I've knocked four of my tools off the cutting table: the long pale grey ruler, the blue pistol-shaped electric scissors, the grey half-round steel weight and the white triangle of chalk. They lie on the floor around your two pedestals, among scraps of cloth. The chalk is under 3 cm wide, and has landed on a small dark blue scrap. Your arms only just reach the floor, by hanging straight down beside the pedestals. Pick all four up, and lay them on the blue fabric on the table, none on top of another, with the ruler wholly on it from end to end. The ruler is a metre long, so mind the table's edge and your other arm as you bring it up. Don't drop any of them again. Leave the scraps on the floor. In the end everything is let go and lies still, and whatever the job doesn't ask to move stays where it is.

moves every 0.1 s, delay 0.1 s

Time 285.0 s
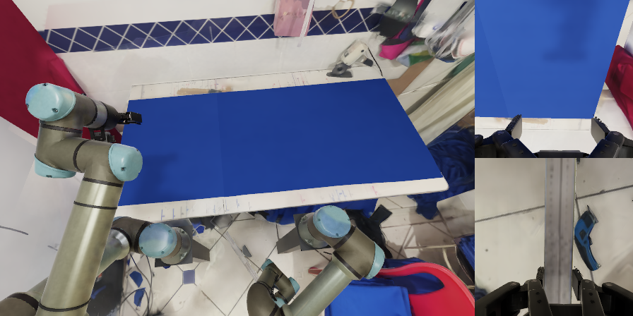C563 R545905204500600500580500560038 L399649362496587549400501490087

R482414486
R485400490
R490392495500499500490
R498390502
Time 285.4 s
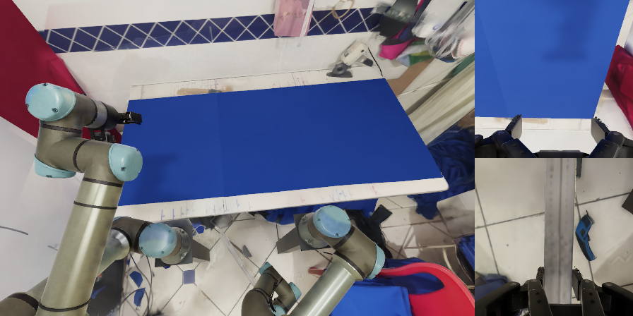C563 R540871200500600500580500560038 L399649362496587549400501490087

R505394507
R511403513
R514418515
R514437514
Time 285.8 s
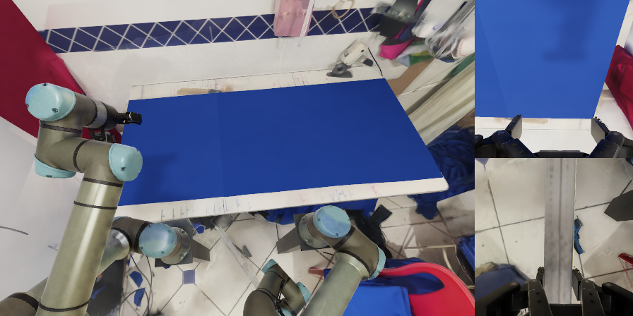C563 R543835204500600500579500561038 L399649362496587549400501490087

R510461509
R505483504
R502496502
hold
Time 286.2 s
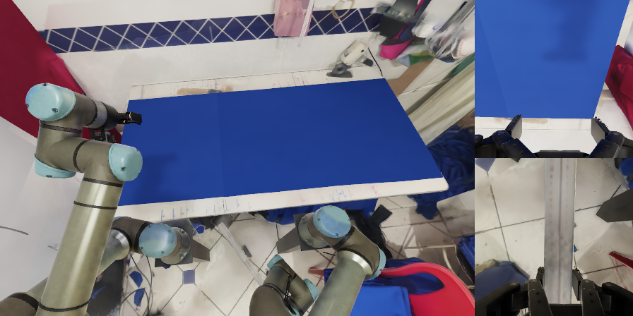C563 R545826206500600500579500561038 L399649362496587549400501490087

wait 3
R499498499
R496491495
R492481490500499500490
R488470484
R486460481500498501490
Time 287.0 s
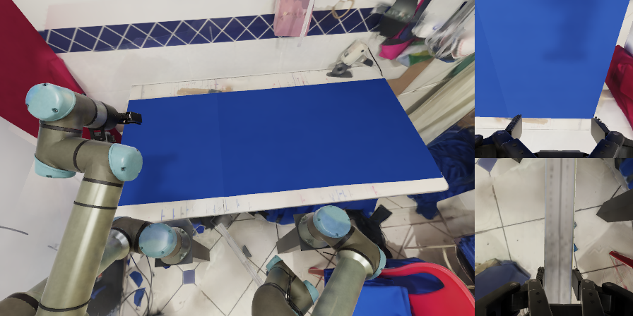C563 R543820203500600500579500562038 L399649362496587549400501490087

R486450479500498501490
R487441479500497500490
R491434480
R495428483500497500490
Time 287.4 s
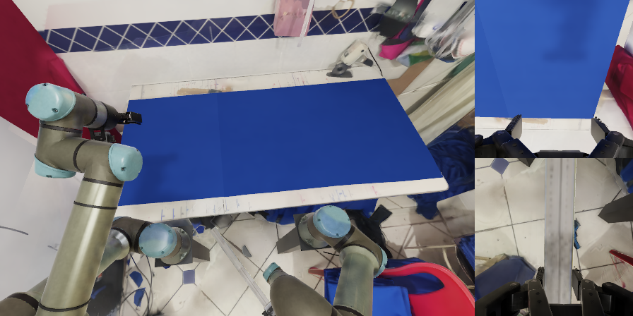C563 R539800196501600500577499564038 L399649362496587549400501490087

R499425486
R504423492500497501490
R509424497
R513426502500497500490
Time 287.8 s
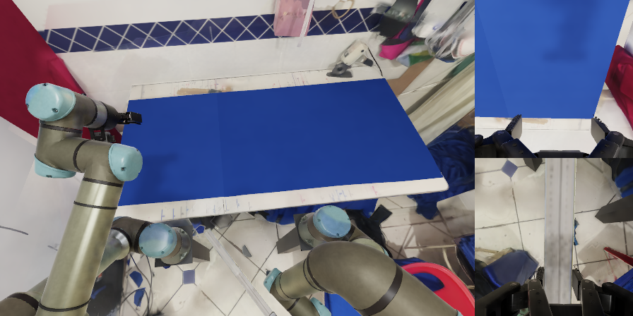C563 R540773192500600500575500566038 L399649362496587549400501490087

R517432506
R519439509500497500490
R519448510
R517458510
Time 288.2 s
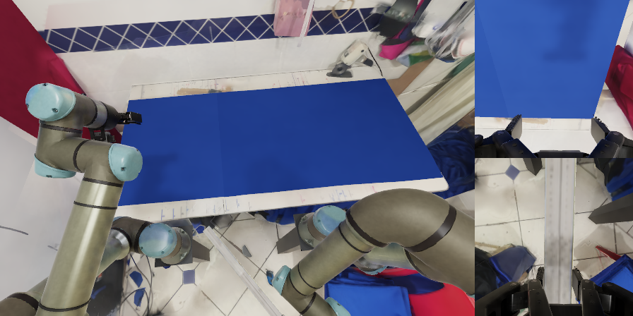C563 R546750196500600500573500568038 L399649362496587549400501490087

R513470509500499500490
R508482506
R503492503
R501498500
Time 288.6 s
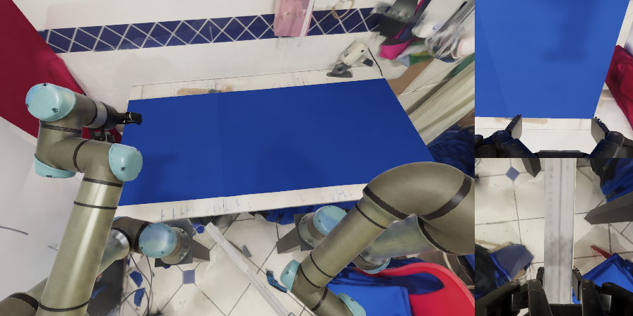C563 R550742198500600500572500569038 L399649362496587549400501490087

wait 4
R497499501
R490498505500502500490
R478495511500504500490
R466492518500506500490
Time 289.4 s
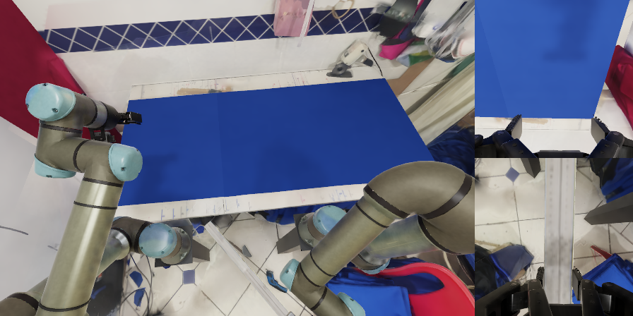C563 R547742200500600500574499567038 L399649362496587549400501490087

R456489525500507500490
R449488534500509500490
R444486543500511501490
R442484553500512501490
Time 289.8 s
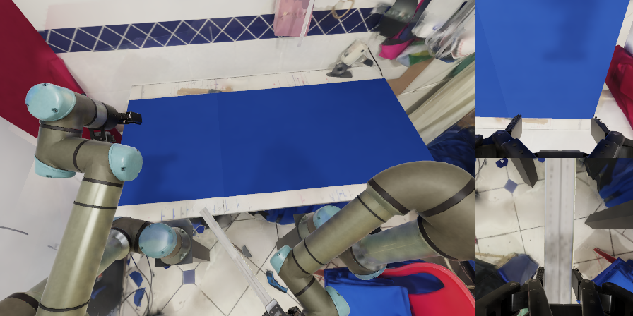C563 R529738210500600500581499559038 L399649362496587549400501490087

R442482562500513500490
R444481571499514500490
R449481578499515500490
R456481585500516500490
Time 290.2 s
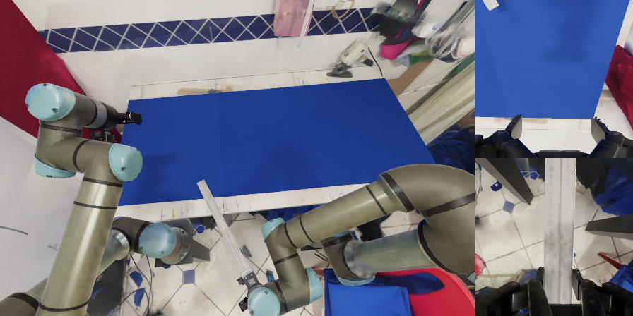C563 R508731234500600500590500544038 L399649362496587549400501490087

R465480590500516500490
R474480593500516500490
R485480593500515501490
R494481591500515500490
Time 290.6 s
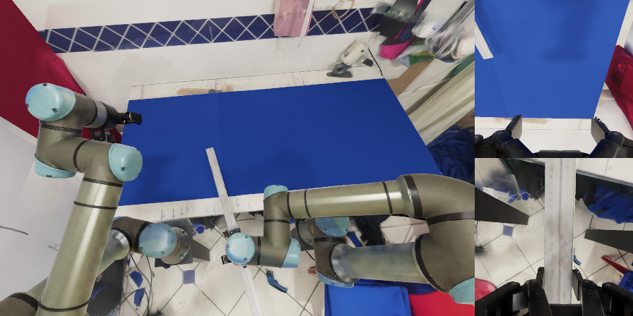C563 R497724267500600500597500526038 L399649362496587549400501490087

R503481587500514500490
R510482582500514500490
R516484574500513500490
R520486566500512500490
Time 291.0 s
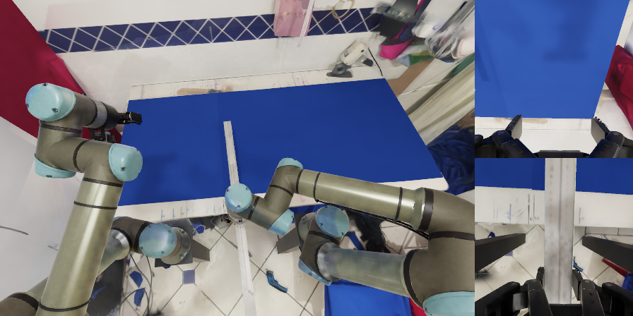C563 R499718297500600500600500508038 L399649362496587549400501490087

R521487556500511500490
R521489546501509500490
R519491536500507500490
R515493526500505500490
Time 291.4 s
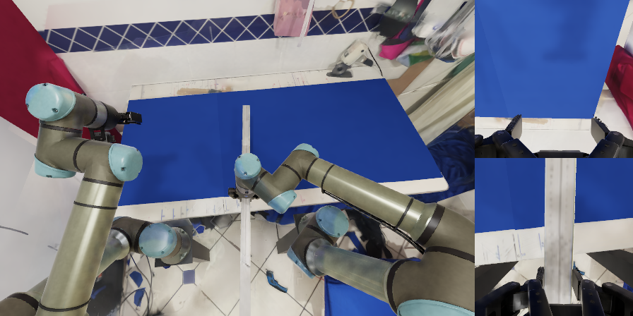C563 R506714315500600500600500496038 L399649362496587549400501490087

R509495516500503500490
R504498507
R502499502
hold
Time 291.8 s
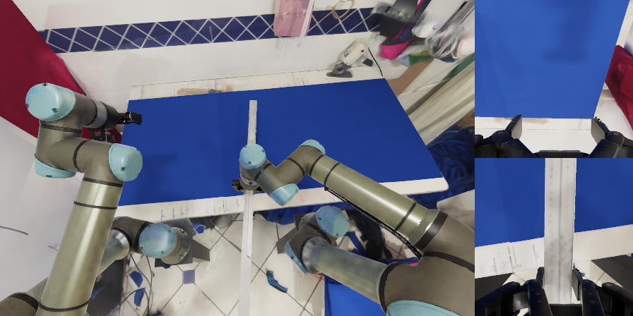C563 R508713319500600500600500494038 L399649362496587549400501490087

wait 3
R499501507500502500490
R498503528500507500490
R499506560500513500490
R505511592500520500490
